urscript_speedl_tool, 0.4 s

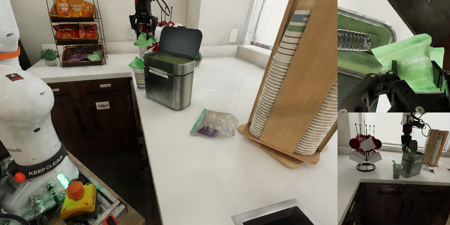R -119 128 852, -5 99 -10, -90 0 43, 51. Camera 406, 1 54 84, 100 -2 0

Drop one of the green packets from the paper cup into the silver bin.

speedl(in_tool([0.012, -0.110, 0.025, -0.01, -0.11, 0.22]), a=5)
rq_move(223)
